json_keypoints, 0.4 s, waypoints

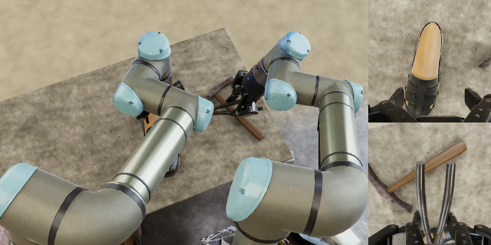R 573 -126 130, -6 42 -90, -99 -14 0, 42. L 548 81 149, -5 -2 -100, 43 -90 0, 88. Camera -120 42 1461, 44 -2 -90, -4 -100 0
{"right": {"points": [579.5, -176.6, 238.8, 603.7, -121.5, 130.3, 542.0, -130.1, 130.1]}, "left": {"points": [555.0, 83.9, 268.7, 571.5, 32.6, 148.7, 525.3, 129.7, 149.0]}}

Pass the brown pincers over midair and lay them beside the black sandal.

{"right": {"points": [578.8, -176.0, 238.0, 583.1, -123.8, 129.5, 561.5, -126.6, 129.5]}, "left": {"points": [569.0, 26.7, 297.9, 597.0, -20.2, 184.1, 521.3, 0.1, 184.1]}}
